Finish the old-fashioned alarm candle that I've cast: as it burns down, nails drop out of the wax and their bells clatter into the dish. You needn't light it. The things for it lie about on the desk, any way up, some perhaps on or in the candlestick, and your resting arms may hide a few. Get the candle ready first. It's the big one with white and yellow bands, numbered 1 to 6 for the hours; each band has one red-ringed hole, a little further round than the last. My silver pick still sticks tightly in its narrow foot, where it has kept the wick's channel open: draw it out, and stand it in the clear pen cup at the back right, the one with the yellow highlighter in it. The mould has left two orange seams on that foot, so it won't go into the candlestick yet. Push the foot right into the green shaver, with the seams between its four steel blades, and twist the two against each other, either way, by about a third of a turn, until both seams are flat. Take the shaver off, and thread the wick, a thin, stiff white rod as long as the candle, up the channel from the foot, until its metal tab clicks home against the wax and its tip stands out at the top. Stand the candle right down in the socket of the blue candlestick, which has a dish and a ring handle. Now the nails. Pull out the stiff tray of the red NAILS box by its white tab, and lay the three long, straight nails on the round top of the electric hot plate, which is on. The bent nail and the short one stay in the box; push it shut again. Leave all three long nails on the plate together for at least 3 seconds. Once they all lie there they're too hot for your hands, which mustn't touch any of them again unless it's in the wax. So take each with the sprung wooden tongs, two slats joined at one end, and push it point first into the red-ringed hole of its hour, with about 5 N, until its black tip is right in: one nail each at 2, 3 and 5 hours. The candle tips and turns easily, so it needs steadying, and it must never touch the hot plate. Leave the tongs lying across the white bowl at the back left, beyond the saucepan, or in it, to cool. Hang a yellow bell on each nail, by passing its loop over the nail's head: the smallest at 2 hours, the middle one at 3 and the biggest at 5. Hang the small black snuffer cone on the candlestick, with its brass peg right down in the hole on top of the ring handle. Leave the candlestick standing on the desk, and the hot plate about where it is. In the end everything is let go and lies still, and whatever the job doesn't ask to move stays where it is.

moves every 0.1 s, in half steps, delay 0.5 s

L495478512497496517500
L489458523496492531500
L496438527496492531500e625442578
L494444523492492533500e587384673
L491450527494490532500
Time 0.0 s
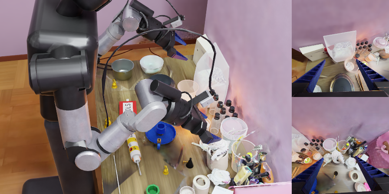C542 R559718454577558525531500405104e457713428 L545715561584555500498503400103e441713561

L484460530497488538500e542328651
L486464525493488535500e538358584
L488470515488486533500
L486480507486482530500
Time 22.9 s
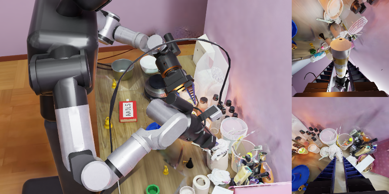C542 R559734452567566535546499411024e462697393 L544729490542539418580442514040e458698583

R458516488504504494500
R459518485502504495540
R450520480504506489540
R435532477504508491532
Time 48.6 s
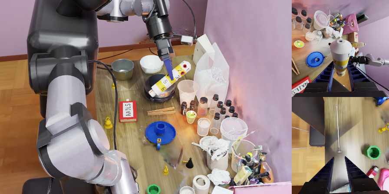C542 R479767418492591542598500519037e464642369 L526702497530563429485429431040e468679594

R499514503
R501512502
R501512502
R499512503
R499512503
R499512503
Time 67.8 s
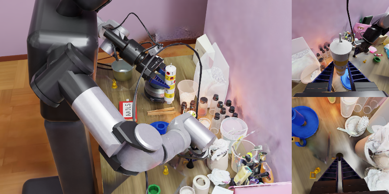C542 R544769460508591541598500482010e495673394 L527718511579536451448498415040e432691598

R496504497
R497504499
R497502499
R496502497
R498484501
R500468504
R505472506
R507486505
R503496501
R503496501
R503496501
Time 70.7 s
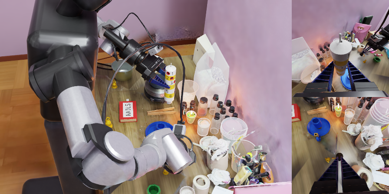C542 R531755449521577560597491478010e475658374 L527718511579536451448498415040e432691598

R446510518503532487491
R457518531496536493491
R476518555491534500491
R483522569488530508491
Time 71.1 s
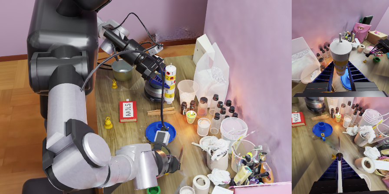C542 R524751445539566564591480465010e465654370 L527718511579536451448498415040e432691598

R495510552493518504491
R499506552493510513491
R509510558487512522491
R512498563492508515491
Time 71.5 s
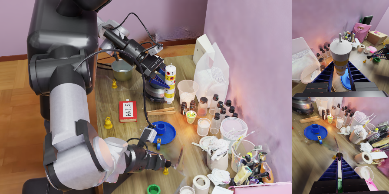C542 R517754450559564549578472444010e467659372 L527718511579536451448498415040e432691598

R516494555494502519491
R515496548494500528491
R525486541497498517491
R520488530499496516491e535492525
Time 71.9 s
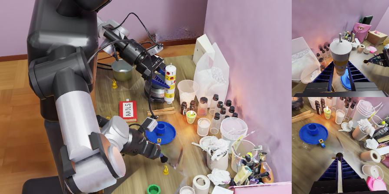C542 R516757461556574536573475437010e475672379 L527718511579536451448498415040e432691598

R513492525498496519491e530488520
R516488523499498516491
R512490519500496513491
R512494510501498506491
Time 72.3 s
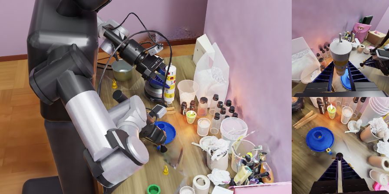C542 R518756472544584533576485437010e487676389 L527718511579536451448498415040e432691598

R508504507500500504491
R503510505498498505491
R505510506500498504491
R503512505501500506491
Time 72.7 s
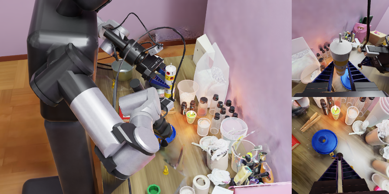C542 R520754476531589534580495440010e493673393 L527718511579536451448498415040e432691598

R503512505501500506491
R504510504500498504491
R503506501
hold
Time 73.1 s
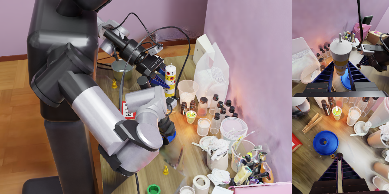C542 R521755478527590534581498441010e496673394 L527718511579536451448498415040e432691598

hold
hold
R496504500498502501491
R495504498497504499491
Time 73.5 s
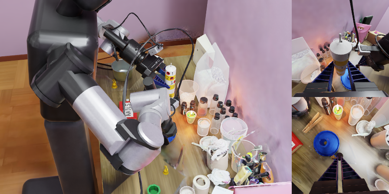C542 R521757478524591535581501442010e496673395 L527718511579536451448498415040e432691598

R495502498
R490502503
R492504502
R496504500
R496506497
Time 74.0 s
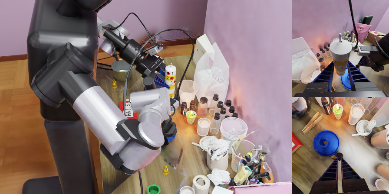C542 R521757478525591533580500441010e496673396 L527718511579536451448498415040e432691598

R496508497
R497510499
R497510499
R497512499
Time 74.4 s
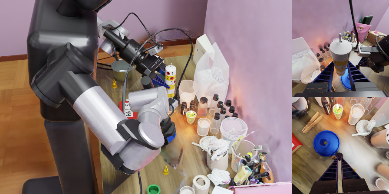C542 R520757479525591533580499441010e496674396 L527718511579536451448498415040e432691598

R500500500
R500500500500500500491
hold
hold
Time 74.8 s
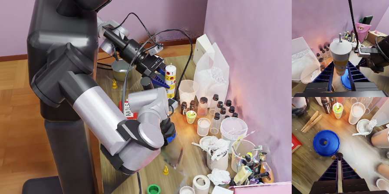C542 R520758479525591533580499441010e496674396 L527718511579536451448498415040e432691598

hold
hold
hold
hold
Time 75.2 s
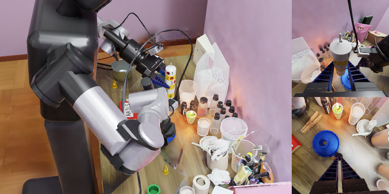C542 R521758479526591534580499440010e496675396 L527718511579536451448498415040e432691598

hold
R499498498501502497491
R496494497502504495491
R493496495501504493491
R492498493500506491491
R491502496500504496491
R494502501
hold
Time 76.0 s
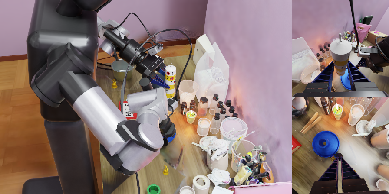C542 R520758479528590534580498440010e495675396 L527718511579536451448498415040e432691598

hold
hold
hold
hold
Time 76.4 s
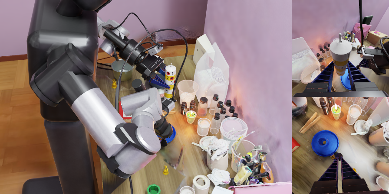C542 R519758478532589533578495438010e494676395 L527718511579536451448498415040e432691598

R500502500
R500504500
R499506498
R499508498
R499508498
R499510498
R501510497
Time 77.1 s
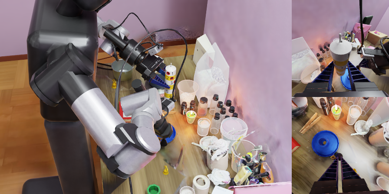C542 R519758478532589533578495438010e494677395 L527718511579536451448498415040e432691598

R501510497
R502510499
R502508499
R501504497
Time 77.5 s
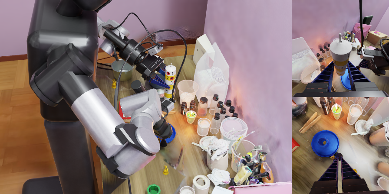C542 R519759478532589534578495438010e493677395 L527718511579536451448498415040e432691598

hold
hold
R500500500
hold
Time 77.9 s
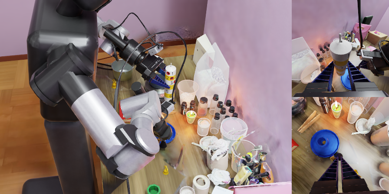C542 R519761478532589533578495438010e493678395 L527718511579536451448498415040e432691598

hold
hold
R500500500500500500518
R500500500500500500518
R500500500500500500514
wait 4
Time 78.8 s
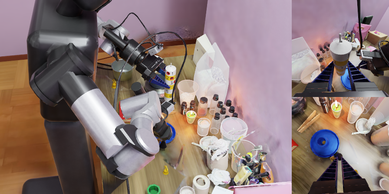C542 R519761478532589533578495438025e493678395 L527718511579536451448498415040e432691598

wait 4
R490474489502498499500 L488516477
R478450478504496500500 L478534455
R484462486 L480528465
R477488494513490498500 L482530469
R464500491518482495500 L478536455
R470504486511490499500 L478530464
